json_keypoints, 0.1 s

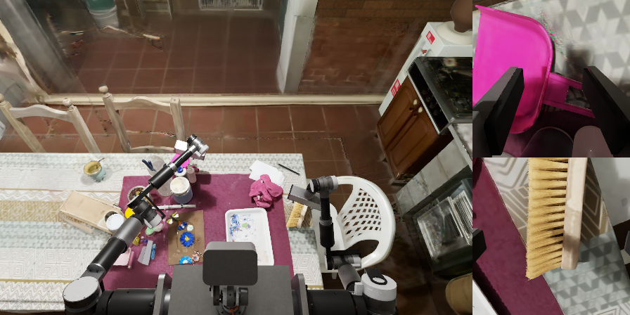R 464 -321 150, 19 -8 -98, -38 -92 0, 82. L 761 239 102, 31 18 -93, -15 -96 -24, 33. Camera -85 -9 1349, 56 0 -83, 0 -100 0
{"right": {"points": [441.8, -312.3, 268.0, 483.5, -274.3, 150.5, 444.6, -368.5, 150.4]}, "left": {"points": [724.6, 216.9, 214.1, 757.3, 213.0, 95.7, 765.5, 264.1, 108.3]}}

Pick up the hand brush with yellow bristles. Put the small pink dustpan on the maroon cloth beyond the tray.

{"right": {"points": [442.6, -311.6, 266.9, 484.4, -274.3, 149.4, 445.0, -367.5, 149.3]}, "left": {"points": [726.4, 216.5, 213.5, 759.4, 212.2, 95.2, 767.7, 263.2, 107.6]}}
